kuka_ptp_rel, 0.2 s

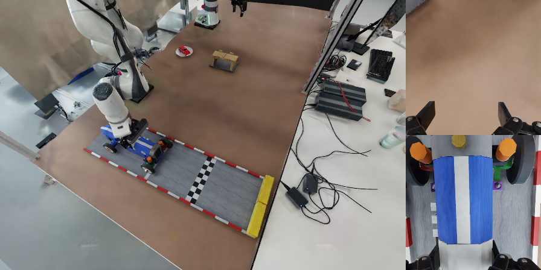R joints -39 7 -11 -144 2 150 -54, 299 -878 89, -2 1 -100, 5 -100 -1, 66. L joints 10 -33 -42 -154 -27 127 109, 323 335 222, 0 0 -100, -87 49 0, 87. Camera 846 -1128 869, -28 48 -83, 87 49 -2

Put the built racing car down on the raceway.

R: PTP_REL {A1 -0.36, A2 -0.53, A3 -0.39, A4 -0.79, A5 -0.17, A6 0.27, A7 -0.61}
R: GRIP(25.2)
L: GRIP(87.6)
